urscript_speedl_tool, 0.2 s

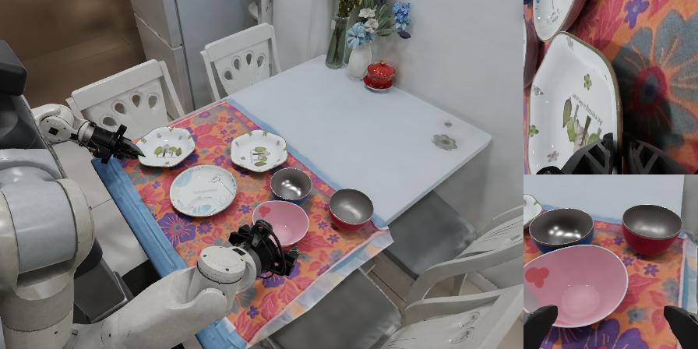R 32 684 413, 44 58 69, 84 0 -54, 82. L -396 791 804, 77 64 8, -60 75 -27, 5. Camera 832, 0 74 67, 100 0 0

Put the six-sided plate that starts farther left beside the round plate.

speedl(in_tool([0.000, 0.000, 0.000, 0.00, 0.00, 0.00]), a=5) # right
rq_move(0) # right
speedl(in_tool([-0.008, 0.027, 0.021, -0.02, 0.00, 0.00]), a=5) # left
rq_move(255) # left
